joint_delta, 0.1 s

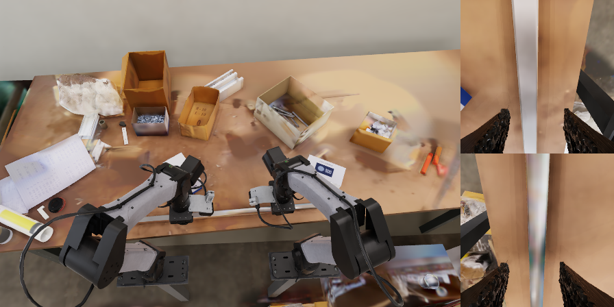R joints 20 74 42 -58 0 -72, 174 -165 43, -1 -1 -100, 100 3 -1, 50. L joints -30 75 42 -59 0 57, 156 140 42, -3 2 -100, -100 -4 3, 51. Camera -163 11 912, 53 -3 -85, -4 -100 1

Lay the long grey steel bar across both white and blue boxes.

R499524472563497499499 L500522469578500499499
